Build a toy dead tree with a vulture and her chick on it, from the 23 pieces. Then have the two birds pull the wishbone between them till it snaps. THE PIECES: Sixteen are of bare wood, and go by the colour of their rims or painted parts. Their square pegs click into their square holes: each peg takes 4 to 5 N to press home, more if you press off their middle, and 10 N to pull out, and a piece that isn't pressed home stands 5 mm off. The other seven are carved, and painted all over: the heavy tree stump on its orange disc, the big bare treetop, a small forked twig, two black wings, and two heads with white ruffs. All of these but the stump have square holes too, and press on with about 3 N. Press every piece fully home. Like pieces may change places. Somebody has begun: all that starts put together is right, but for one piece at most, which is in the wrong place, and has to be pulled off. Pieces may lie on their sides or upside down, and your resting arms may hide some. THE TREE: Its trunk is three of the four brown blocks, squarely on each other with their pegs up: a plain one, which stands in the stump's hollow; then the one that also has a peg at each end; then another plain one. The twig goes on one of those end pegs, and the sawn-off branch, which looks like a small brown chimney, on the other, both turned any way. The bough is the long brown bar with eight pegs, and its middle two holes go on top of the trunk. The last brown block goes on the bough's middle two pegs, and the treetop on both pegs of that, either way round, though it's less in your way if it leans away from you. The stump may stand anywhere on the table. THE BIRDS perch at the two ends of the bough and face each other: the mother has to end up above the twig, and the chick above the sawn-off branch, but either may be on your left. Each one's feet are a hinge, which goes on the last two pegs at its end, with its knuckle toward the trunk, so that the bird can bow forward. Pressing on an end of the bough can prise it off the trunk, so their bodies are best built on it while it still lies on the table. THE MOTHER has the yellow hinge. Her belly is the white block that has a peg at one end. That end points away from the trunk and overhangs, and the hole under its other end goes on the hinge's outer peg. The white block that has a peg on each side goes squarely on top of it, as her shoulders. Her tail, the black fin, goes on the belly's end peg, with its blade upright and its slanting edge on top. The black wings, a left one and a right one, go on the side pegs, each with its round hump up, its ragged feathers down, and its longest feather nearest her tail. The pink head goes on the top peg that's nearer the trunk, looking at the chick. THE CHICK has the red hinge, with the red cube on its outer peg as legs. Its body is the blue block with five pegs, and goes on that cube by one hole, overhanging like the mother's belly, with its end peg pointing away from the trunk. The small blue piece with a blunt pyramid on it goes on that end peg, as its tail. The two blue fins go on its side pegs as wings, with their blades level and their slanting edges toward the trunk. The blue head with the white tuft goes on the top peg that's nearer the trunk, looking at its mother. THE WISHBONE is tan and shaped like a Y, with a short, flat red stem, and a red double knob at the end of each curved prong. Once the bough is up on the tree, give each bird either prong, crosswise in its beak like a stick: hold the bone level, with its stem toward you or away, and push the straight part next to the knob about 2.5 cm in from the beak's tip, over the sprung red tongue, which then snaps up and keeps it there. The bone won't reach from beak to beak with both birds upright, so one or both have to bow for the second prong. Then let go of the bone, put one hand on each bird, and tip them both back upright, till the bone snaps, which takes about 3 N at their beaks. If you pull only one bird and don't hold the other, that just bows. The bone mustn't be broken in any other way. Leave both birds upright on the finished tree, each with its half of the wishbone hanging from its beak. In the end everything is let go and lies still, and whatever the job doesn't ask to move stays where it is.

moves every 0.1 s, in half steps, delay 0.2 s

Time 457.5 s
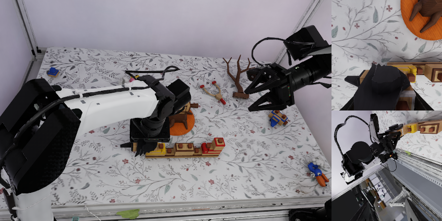C551 R562601347417546470553581477053 L505654346500598522600499507064

L499488504496494495490
L499494504497496497490
L504500501499498498490
L506502498
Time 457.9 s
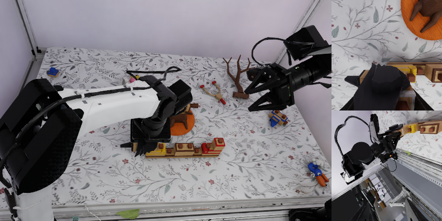C551 R562601347417546470553581477053 L505654346499598522600500507064

L506502498
L503502497
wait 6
L498500501501498502523
L495500504500498500523
L495500504500500500519
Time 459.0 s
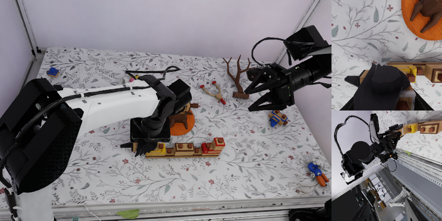C551 R562601347417546470553581477053 L505654346499598522600499508065

L495500504
R503506509504500499500 L499486498
R505514519509500495500 L501472496
R512528538518502491500 L497448510
R518540555525502487500 L493426526501500497500
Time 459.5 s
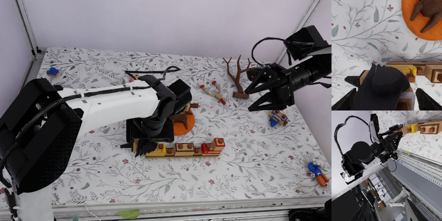C551 R562602347417546470553582477053 L505654346499598522600499508085

R525544563532502484500 L485428552
R531544567536500482500 L470450570501500496500
R532540565538498482500 L461472578
R536536563540496481500 L459486579496506499500
